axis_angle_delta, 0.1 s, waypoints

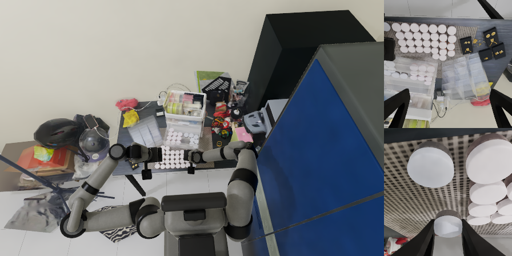R 436 -21 39, 46 -7 -89, 15 99 -1, 28. L 310 198 317, 31 1 -95, -2 100 0, 89. Camera -137 4 1255, 54 -2 -84, -7 -100 -2

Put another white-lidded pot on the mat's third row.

right position: 0.6 0.2 -0.8; rotation: 0.82 -0.03 0.57 0.3; gripper: 2.4
